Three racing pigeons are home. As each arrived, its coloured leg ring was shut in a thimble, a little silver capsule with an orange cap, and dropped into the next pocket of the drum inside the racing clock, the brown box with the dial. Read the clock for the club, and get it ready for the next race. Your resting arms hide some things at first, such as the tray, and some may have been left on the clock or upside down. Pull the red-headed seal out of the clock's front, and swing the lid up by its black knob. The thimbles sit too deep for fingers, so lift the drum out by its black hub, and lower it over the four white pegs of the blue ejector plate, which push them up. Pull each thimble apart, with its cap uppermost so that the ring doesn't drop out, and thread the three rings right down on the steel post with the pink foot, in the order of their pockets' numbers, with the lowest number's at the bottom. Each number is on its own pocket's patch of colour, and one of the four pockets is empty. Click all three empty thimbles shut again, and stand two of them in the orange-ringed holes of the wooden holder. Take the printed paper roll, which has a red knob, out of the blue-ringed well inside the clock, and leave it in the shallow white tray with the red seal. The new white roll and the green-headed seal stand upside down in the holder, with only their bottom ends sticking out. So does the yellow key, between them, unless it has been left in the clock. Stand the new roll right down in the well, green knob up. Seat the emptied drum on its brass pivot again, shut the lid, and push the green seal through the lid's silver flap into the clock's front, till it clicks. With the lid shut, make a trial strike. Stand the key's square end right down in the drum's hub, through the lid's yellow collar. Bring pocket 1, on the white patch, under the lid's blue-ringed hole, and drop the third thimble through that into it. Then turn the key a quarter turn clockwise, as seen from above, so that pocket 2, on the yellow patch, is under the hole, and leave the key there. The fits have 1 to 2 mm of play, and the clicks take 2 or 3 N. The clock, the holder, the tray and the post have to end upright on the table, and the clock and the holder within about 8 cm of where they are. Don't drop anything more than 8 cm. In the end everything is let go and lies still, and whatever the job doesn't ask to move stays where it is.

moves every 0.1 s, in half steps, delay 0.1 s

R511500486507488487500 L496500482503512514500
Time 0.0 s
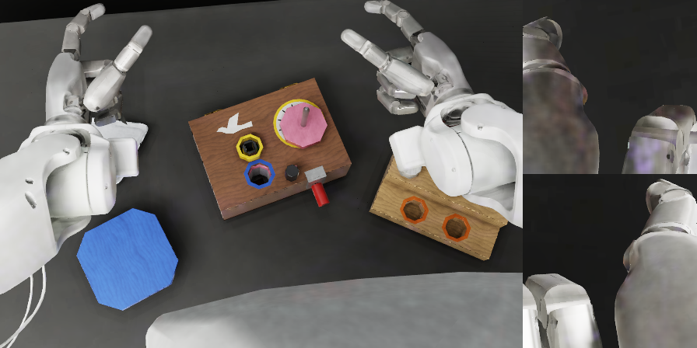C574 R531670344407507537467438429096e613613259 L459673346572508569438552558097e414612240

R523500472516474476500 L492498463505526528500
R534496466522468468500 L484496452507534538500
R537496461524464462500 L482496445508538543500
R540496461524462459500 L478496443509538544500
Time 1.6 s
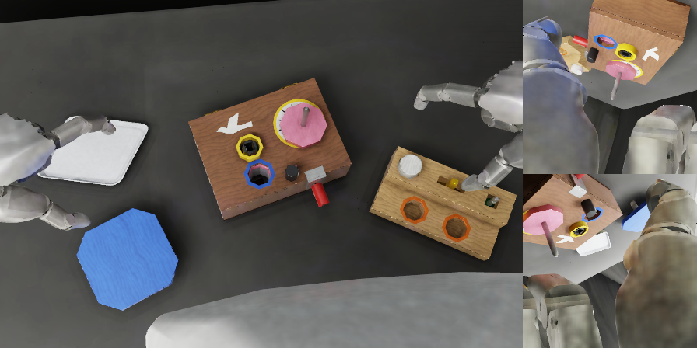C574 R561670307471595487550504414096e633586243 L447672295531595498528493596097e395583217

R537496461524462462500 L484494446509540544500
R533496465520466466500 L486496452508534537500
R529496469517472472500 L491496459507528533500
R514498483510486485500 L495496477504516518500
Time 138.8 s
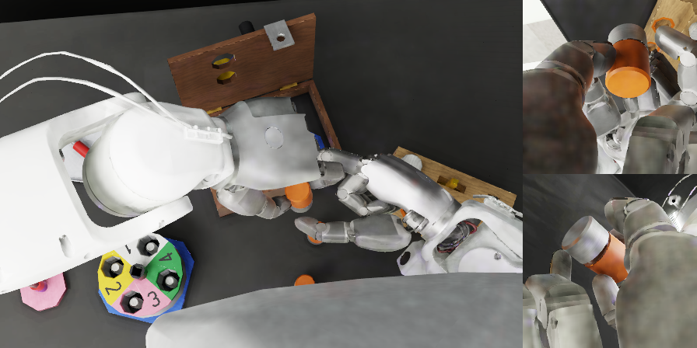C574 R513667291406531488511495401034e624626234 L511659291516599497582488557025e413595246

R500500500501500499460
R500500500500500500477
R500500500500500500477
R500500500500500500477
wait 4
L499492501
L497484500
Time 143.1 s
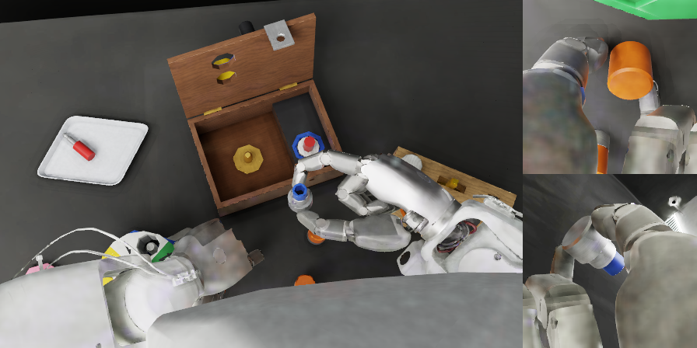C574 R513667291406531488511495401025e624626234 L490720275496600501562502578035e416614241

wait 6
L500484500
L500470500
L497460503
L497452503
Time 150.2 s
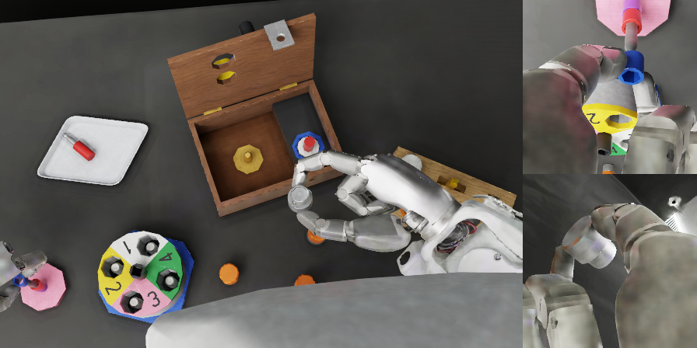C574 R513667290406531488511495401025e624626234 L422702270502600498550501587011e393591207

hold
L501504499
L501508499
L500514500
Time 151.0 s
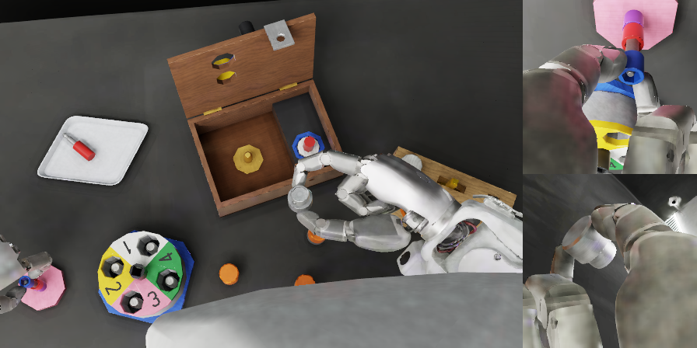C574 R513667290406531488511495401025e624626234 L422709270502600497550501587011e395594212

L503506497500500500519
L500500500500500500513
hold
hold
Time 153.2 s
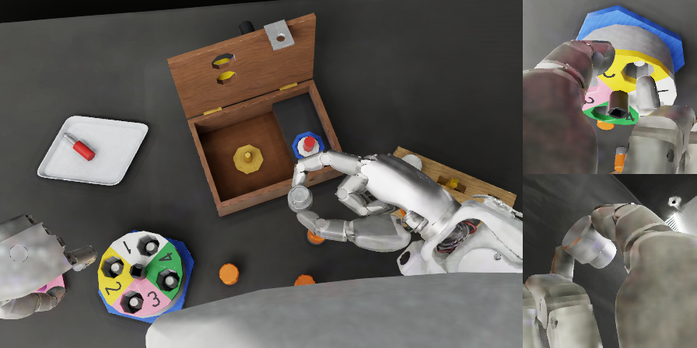C574 R513667290406531488511495401025e624626234 L448698272501600499555501584030e395592214

L624500507503508500507
L626500508500506500505
L623502508500506500506e540518590
L622502507501508501500e549520590
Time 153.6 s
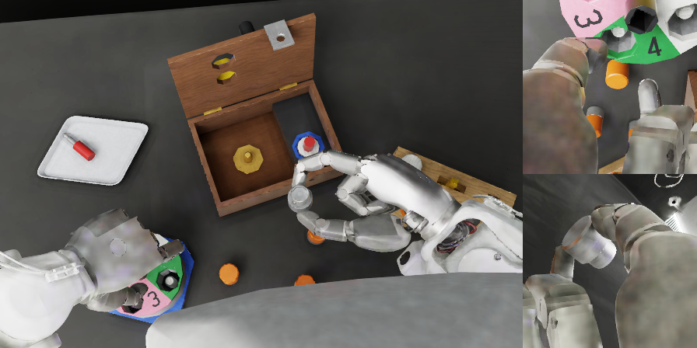C574 R513667290406531488511495401025e624626234 L472698274501600499558500582036e401596227

L599528507501508501500
L575556502500506500500
L547560499
L525556497500504500500
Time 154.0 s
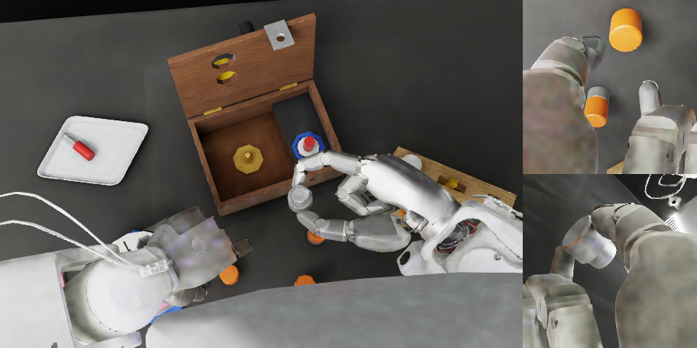C574 R513667290406531488511495401025e624626234 L488707275500600500561500579038e410603240

L511532497
L506506497
hold
hold
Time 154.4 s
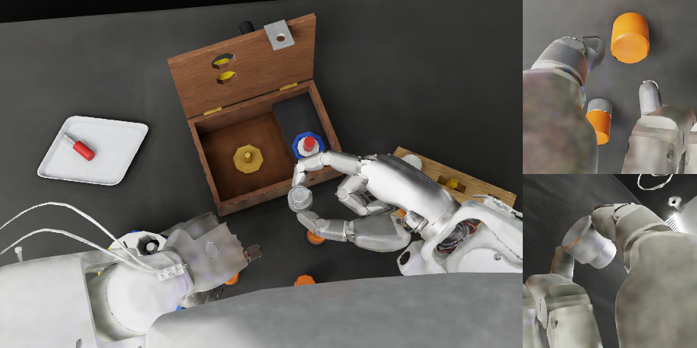C574 R513667290406531488511495401025e624626234 L489711275500600500562500578038e414607243

L500514503
L500528503
L503526500
L503520500
L500524500
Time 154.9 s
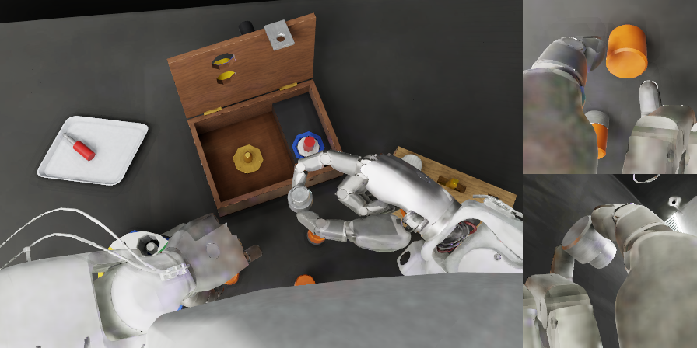C574 R513667290406531488511495401025e624626234 L489716276500600500562500578038e416609244

L500526500
L501514499
L501504499
L501500499500500500460
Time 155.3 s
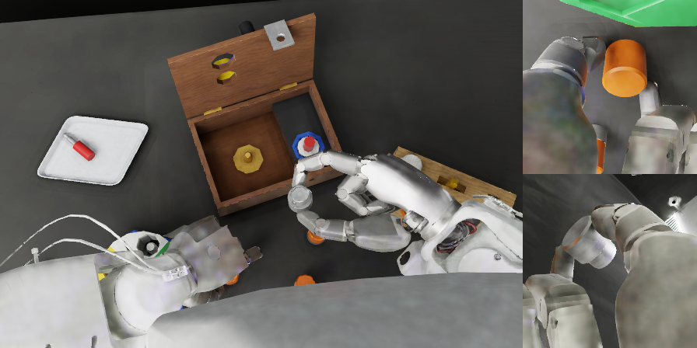C574 R513667290406531488511495401025e624626234 L489719276500600500562500578038e417611244

L501500499500500500460
L500500500500500500477
L500500500500500500477
L500500500500500500477
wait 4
L500472500499504499490
L500444500497508497490
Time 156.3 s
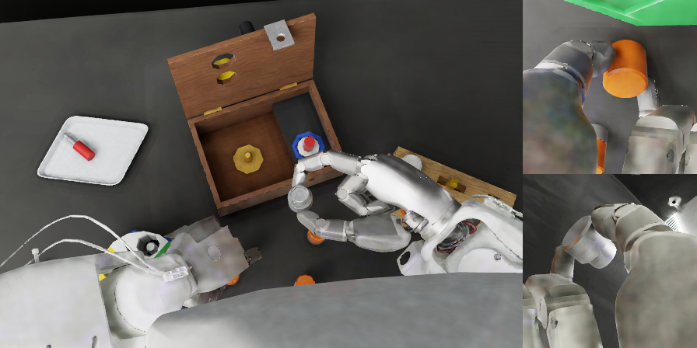C574 R513667290406531488511495401025e624626234 L490717275501600499563500577025e415609244

L497414503496510496490
L497392503494512494490
L496382504496514493490
L496380504497514494490
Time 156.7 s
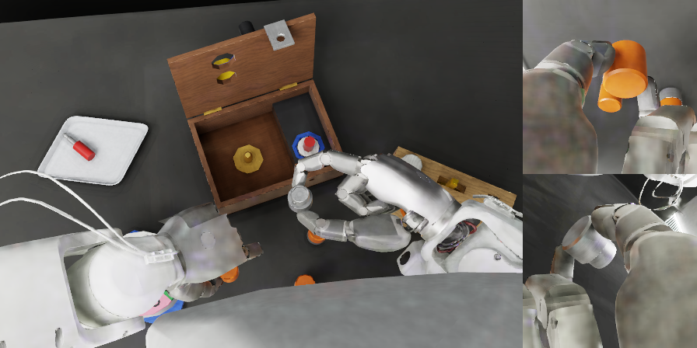C574 R513667290406531488511495401025e624626234 L490692275505600495572500570025e408596239

L497380506496514496490
L497380506494514494490
L499380504496514493490
L499382504496514493490
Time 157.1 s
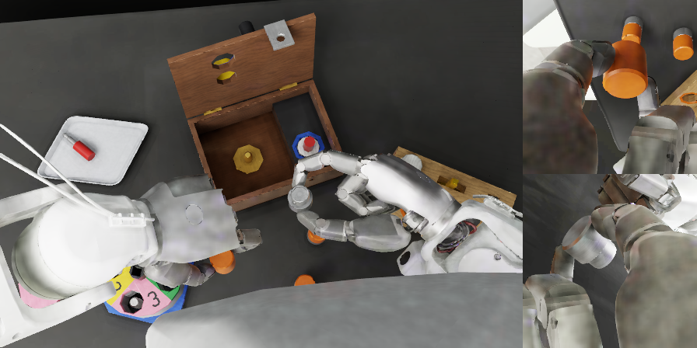C574 R513667290406531488511495401025e624626234 L490665275509599490579499561025e404584235

L525402526497512494490
L555422547499510496490
L576464557499506499490
L586498565
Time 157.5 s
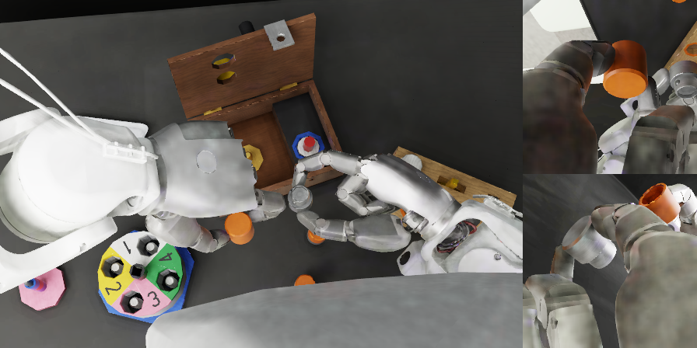C574 R513667290406531488511495401025e624626234 L502653287511599488582498557025e409580241

L572508547
L552506533
L525502517
L507500501
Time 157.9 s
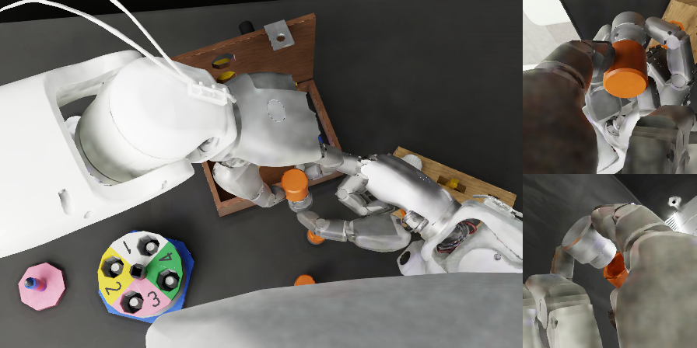C574 R513667290406531488511495401025e624626234 L511653293511599488583498556025e417580250

hold
hold
L501508499
L503514497504500499490
L503514497
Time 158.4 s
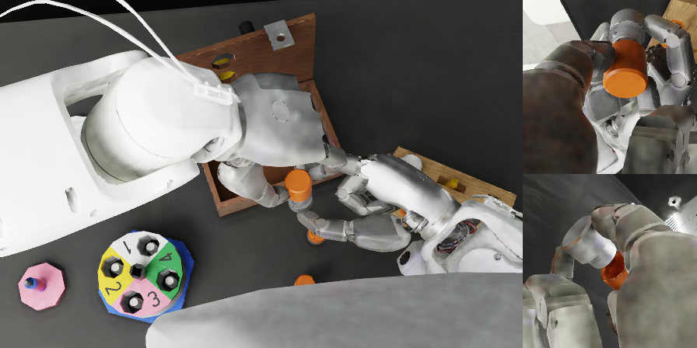C574 R513667290406531488511495401025e624626234 L511655292511599489583497556025e418581251

L501512499
L500512500
L500512500
L501510499
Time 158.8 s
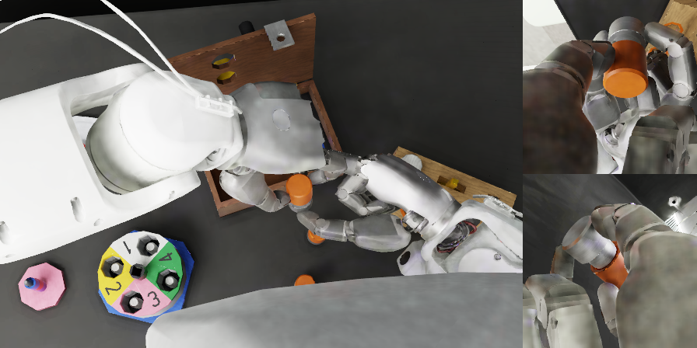C574 R513667290406531488511495401025e624626234 L511658292511599490582497556025e418582251

L501510499
L501512499
L501514499
L500508500
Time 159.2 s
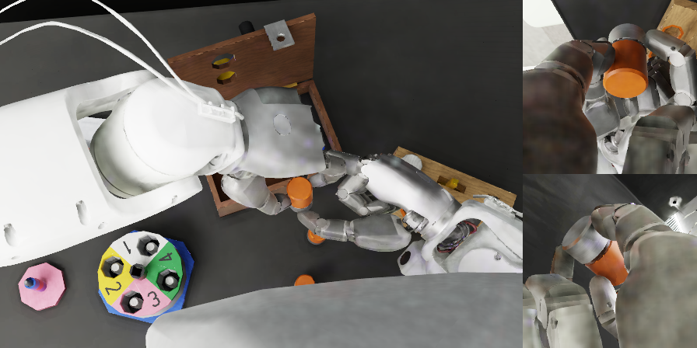C574 R513667291406532488511495401025e624626234 L512660292511599490582496556025e418583252

hold
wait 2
R500498500500500500521
R500498500500500500521
R500498500500500500517
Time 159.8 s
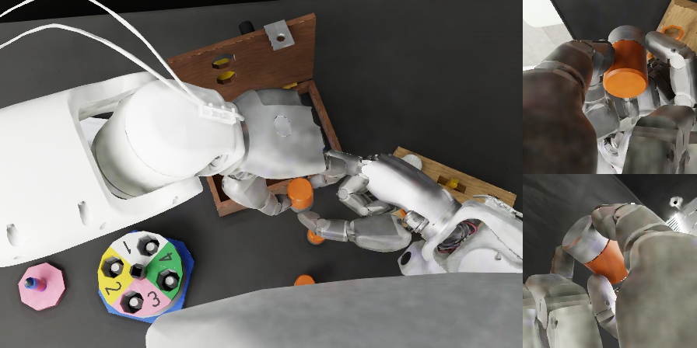C574 R513666290406531488511495401039e624626234 L511660292511599490583497556025e418583252

hold
R501504501
R501504501
R501504501
R524496504
R545490506
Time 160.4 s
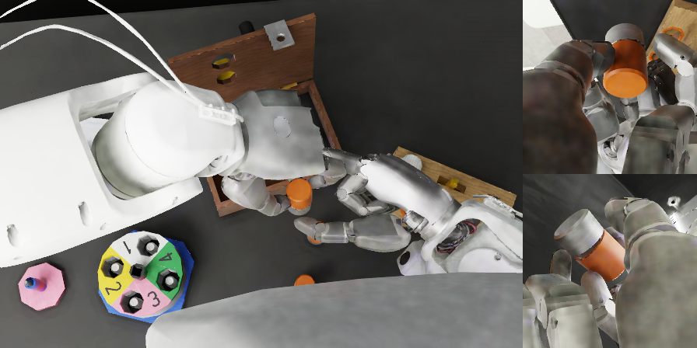C574 R516665291406531488511495401042e626623234 L512660292511599490583496556025e418584252

R558490508503496494500
R566492511507490487500
R569502513514482472500 L486510480501500501490
R568512515520476461500 L471520459504498504490
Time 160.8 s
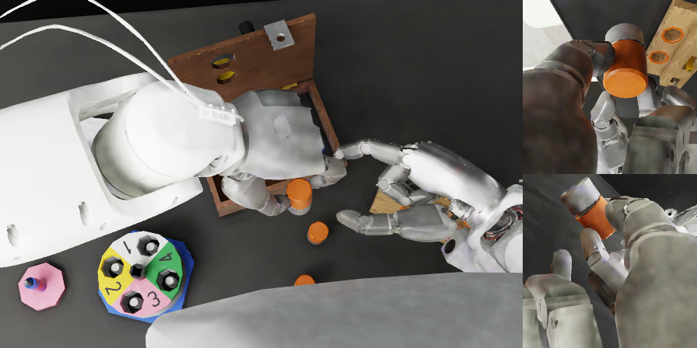C574 R528664292411542482519500402042e631616233 L511661290511599490583497556025e416584250

R566512516523474458500 L448534436508496509490
R566512516524472456500 L434546419511494511490
R568512518524472456500 L441574429508494509490
R568512515524472456500 L453600443507496507490
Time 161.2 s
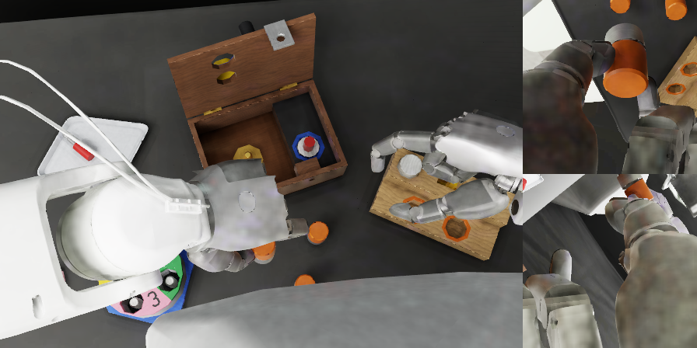C574 R544667296439575476545508411042e634606234 L497676274503600499581498559025e410588243

R568512515524472456500 L475616463503498506490
R566512516523472458500 L490624482
R563512516523474458500 L496624484
R562512515523474458500 L496622484501500501490
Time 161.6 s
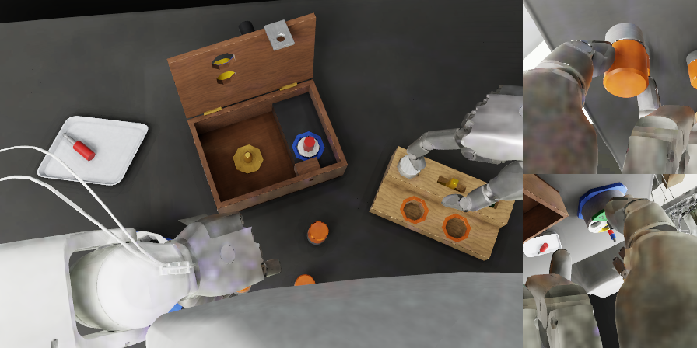C574 R558670299472594482565505424042e635602234 L494702270501600501580499560025e413598245

R551510512517478466500 L499586487
R539506512514484475500 L502550490e529518522
R523504506507492487500 L501536499e528508523
R506500500 L503530500
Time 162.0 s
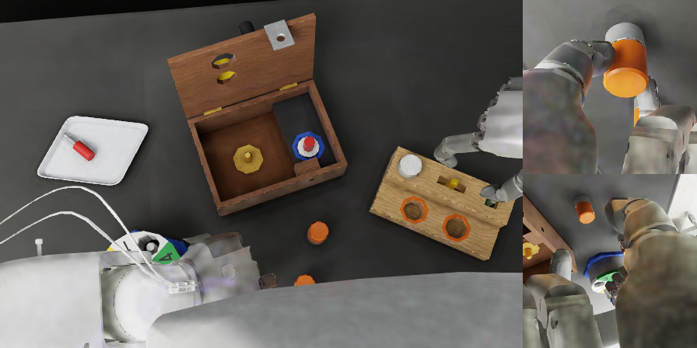C574 R564671300488598488573501432042e635600235 L494714269500600501580499559025e418605248

Re501490504 L500518497
Re501490504 L500504497
R501496507 L500502497500500500515
L499502499500500500515
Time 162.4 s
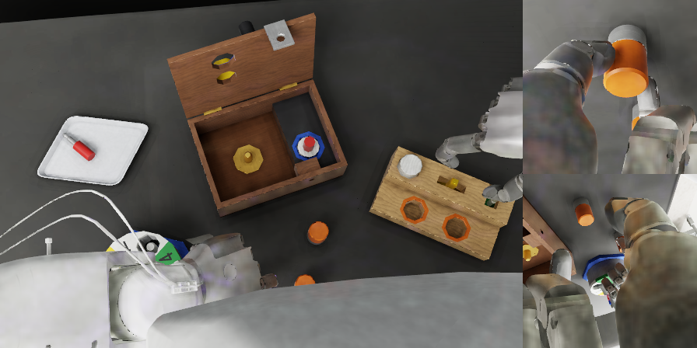C574 R564671300488598488573500432042e635599235 L494715269501600501580499559029e419606249

L499502499500500500512
hold
hold
hold
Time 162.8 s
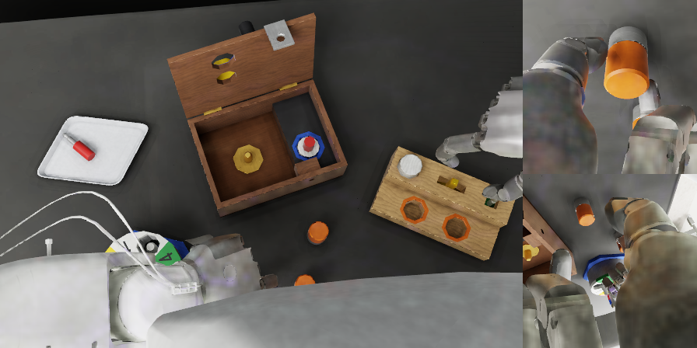C574 R564671300488599488573500431042e635600235 L494715269501600501580499559035e419605249

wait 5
R478506486501500499500 L500484500
R456510473503498497500 L500470500
R433516457506496494500 L499460501
R413520445507496493500 L499452501
R404522440506494494500 L496446504497498500500e486454500
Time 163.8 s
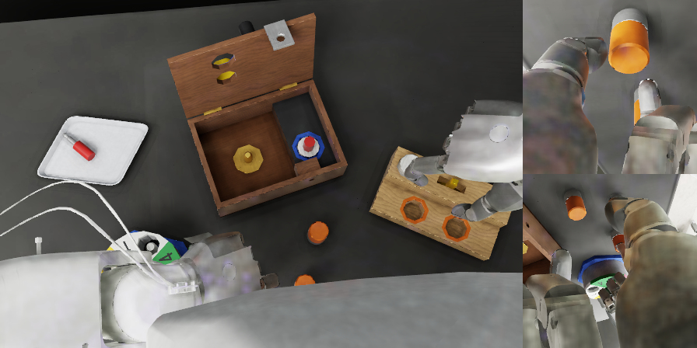C574 R550674292492599492574500433042e634603237 L494707268501600501581499559035e416600247

R402522440507494496500 L493442504e484450496
R400524438507494496500 L482412510499494499500
R400524438506494494500 L470386512497490497500
R411546447506494494500e449546548 L437400528496484496500
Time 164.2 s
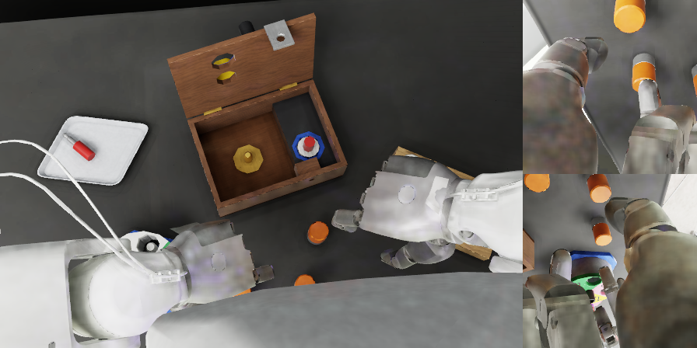C574 R529680279497600496576500435042e627611244 L491688270502600499578499562035e409589241

R423570453507494496500e443544547 L409424539493478493500
R448586473506496497500 L395448544493476493500
R470598484 L386466547493476493500
R483580489501498499500 L386472544492476491500
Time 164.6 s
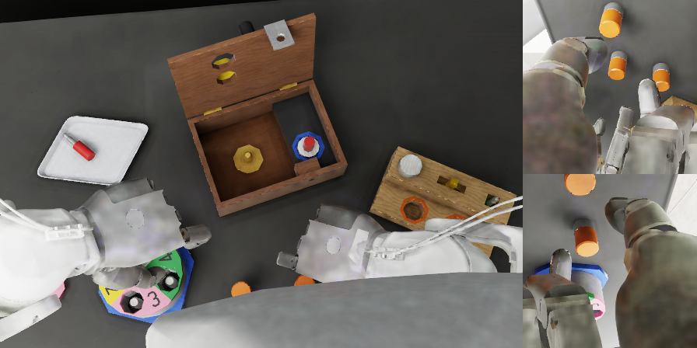C574 R518701272500600500578500437042e616620251 L465676280509599493565500576035e398582223

R487558490e470506527 L389472544492478491500
R493528496e481488530 L412478536496482493500
R496500507 L436482526497486494500
L467490512497494497500
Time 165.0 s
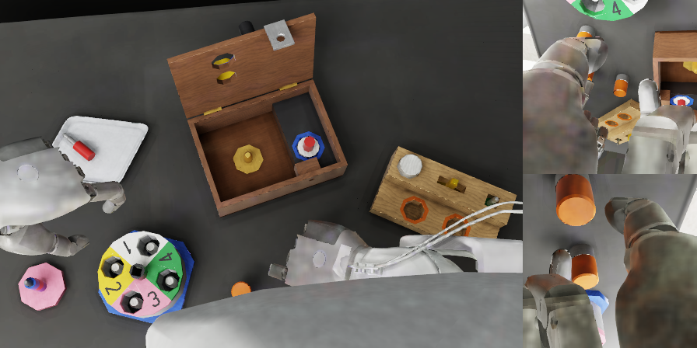C574 R517706271500600500578500438042e612622254 L449672286514599491556500583035e395581216

L493498501
hold
hold
R501512501
R504526504
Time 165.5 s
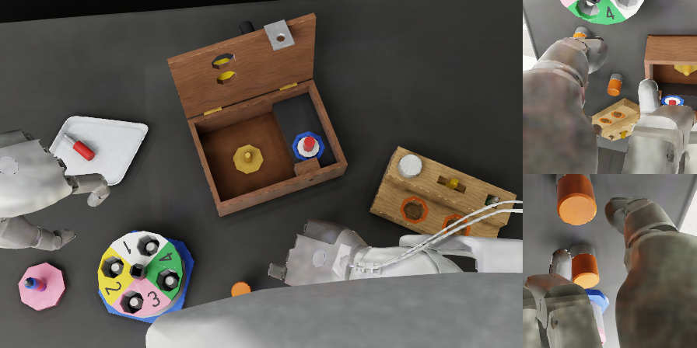C574 R517707271500600500578500438042e612622254 L448671287514599491555500583035e395581215

R503526503
R501520501e486490520
R500522500e483488525
R497522506
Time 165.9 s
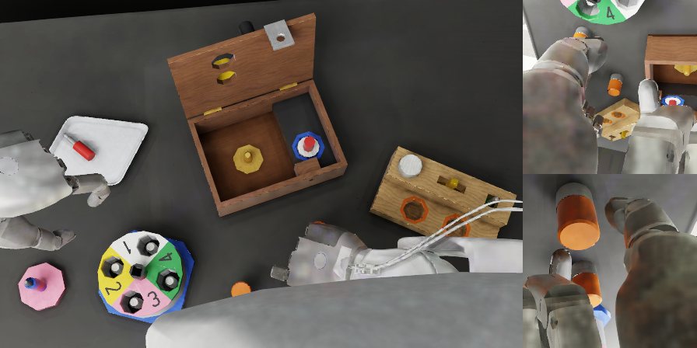C574 R518713272500600500578500438042e610622256 L448671287514599491555500583035e395581215

R497514500
hold
R500500500501500501460
R500500500501500501460
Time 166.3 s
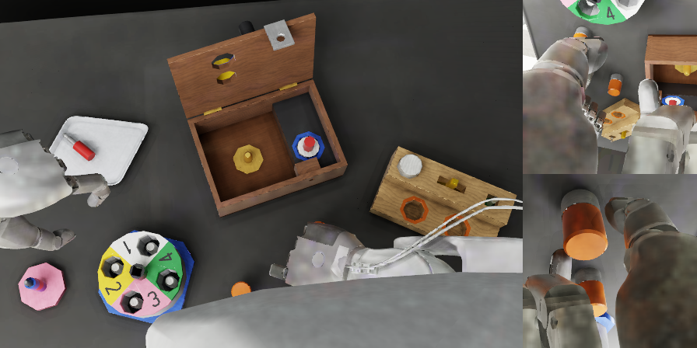C574 R517714272499600500578501438024e608622257 L448671287514599491555500583035e395581215

R501500499501500499478
R501500499501500499478
R501502499500500500478
hold
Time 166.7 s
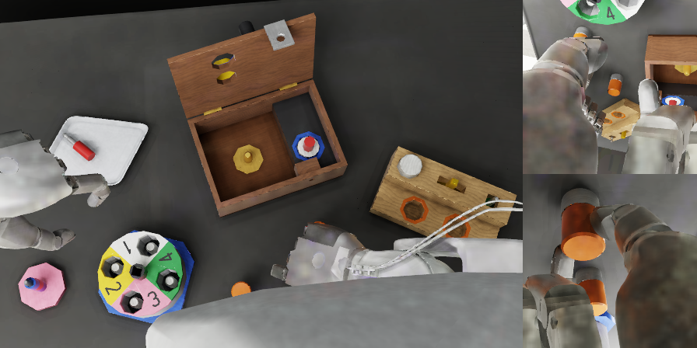C574 R517714272499600501578501438024e609622257 L448671287514599491555500583035e395581215

hold
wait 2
R500486500
R500474500
R503462503
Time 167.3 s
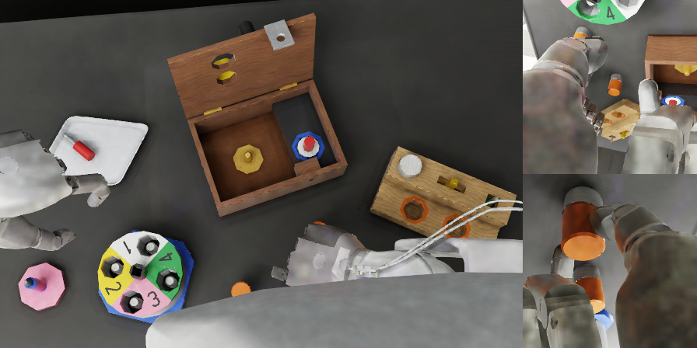C574 R517711272500600501578501438024e610620258 L448671287514599491555500583035e395581215

R506456503e511464514
R514448509e520454514
R521438516
R552458522
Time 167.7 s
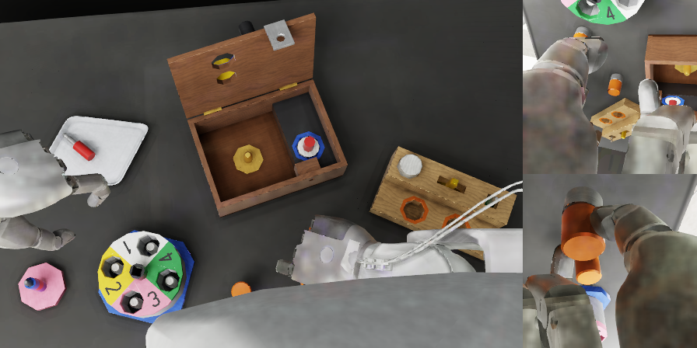C574 R522700273500600500578501438024e616612256 L448671287514599491555500583035e395581215

R573476532
R597488539
R614496545
R620500548e544450462
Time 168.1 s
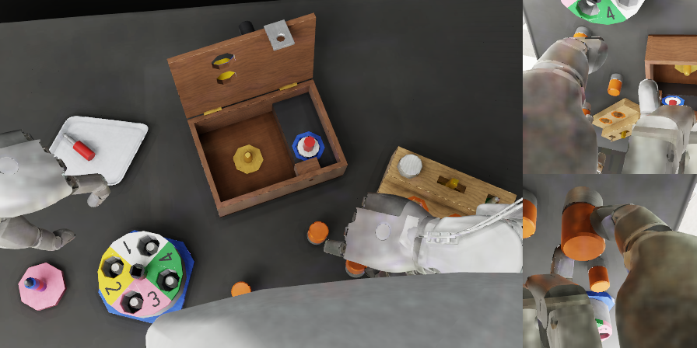C574 R540698280500600500579501438024e625604251 L448671287514599491555500583035e395581215

R620498548e534456466
R615494552
R617498548
R579504532
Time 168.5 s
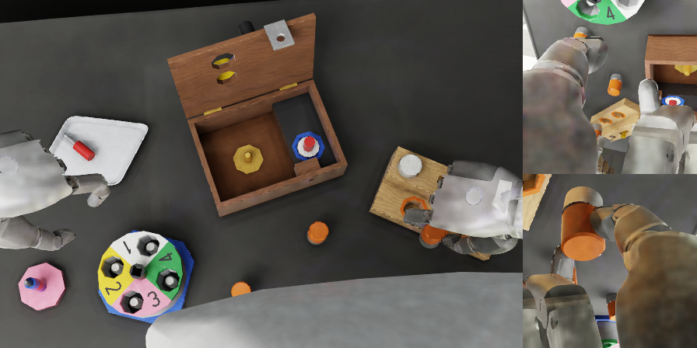C574 R566698290500600500578501438024e632597244 L448671287514599491555500583035e395581215

R541508516
R524516510
R520524509
R508534503
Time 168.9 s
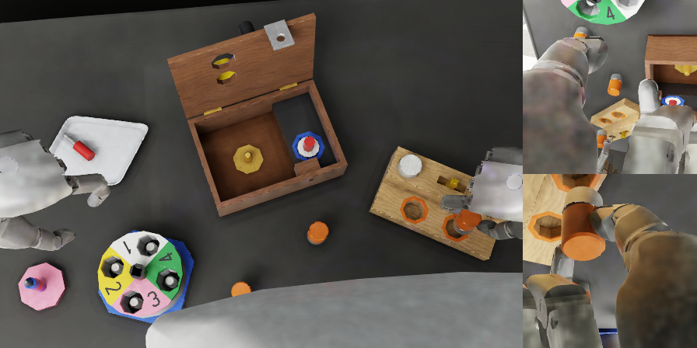C574 R574701294500600501578501438024e632597243 L448671287514599491555500583035e395581215

R500540500
R497522500
R497504500e494496511
Re497494508
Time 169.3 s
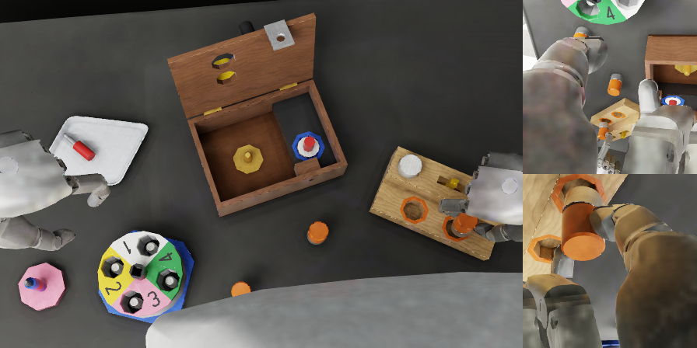C574 R574707293500600500578500438024e630599245 L448671287514599491555500583035e395581215

R497496506
hold
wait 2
R499502499506500506490
R497506497510500510490
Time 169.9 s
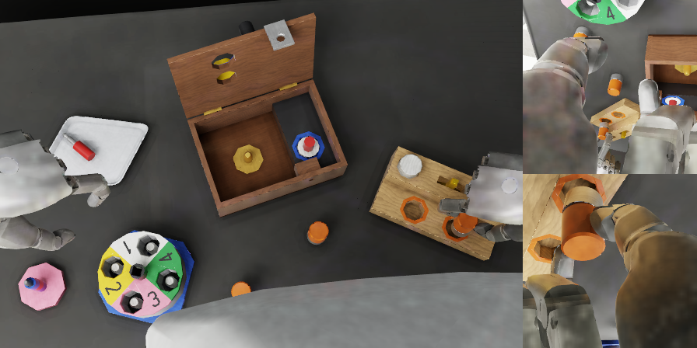C574 R573707294497600504578505438024e630599246 L448671287514599491555500583035e395581215

R500510497508500509490
R499510499507500510490
R497506497506498506490
hold
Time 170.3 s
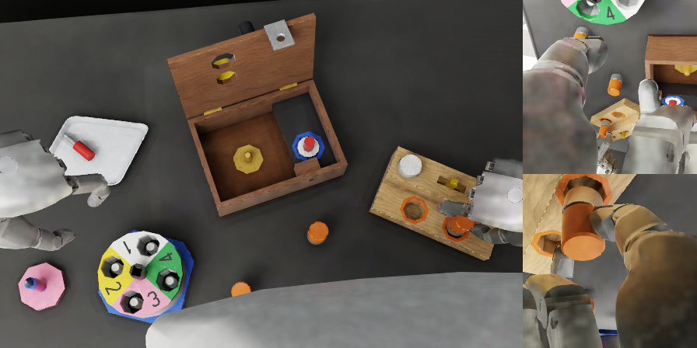C574 R573708293492599508578512439024e630600245 L448671287514599491555500583035e395581215

R500504500
R500510500
R499512499
R499512499
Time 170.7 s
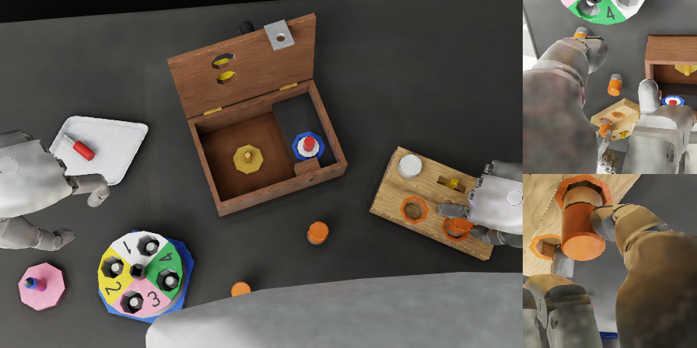C574 R573709293491599509578512439024e630601246 L448671287514599491555500583035e395581215

R500520500e486504520
R500500500
R500500500
R508512500
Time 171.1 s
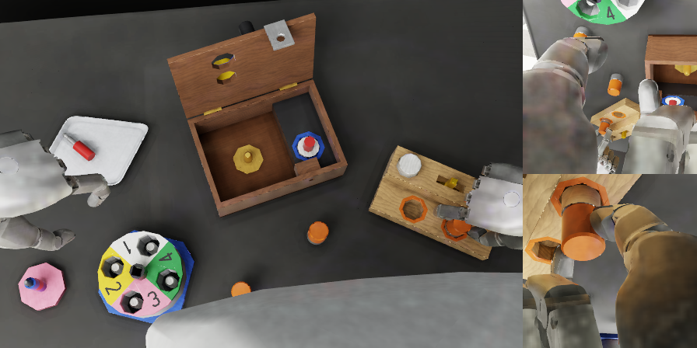C574 R574711293492599509578512439024e629601247 L448671287514599491555500583035e395581215

R500506497
hold
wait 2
R499504499
R499508499
